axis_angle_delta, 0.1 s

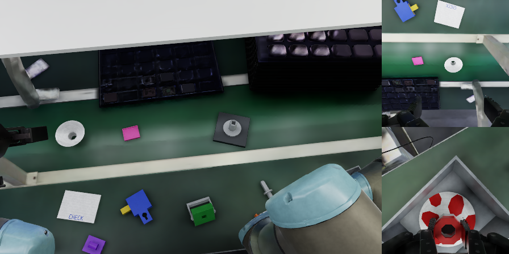R 259 -516 50, -1 0 -100, 50 87 0, 37. L 374 326 429, 47 1 -88, -2 100 0, 88. Camera 72 2 1024, 43 -5 -90, -11 -99 0

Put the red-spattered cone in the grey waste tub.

right position: 0.0 0.0 -0.2; rotation: 0.37 0.90 -0.22 0.1; gripper: 2.7
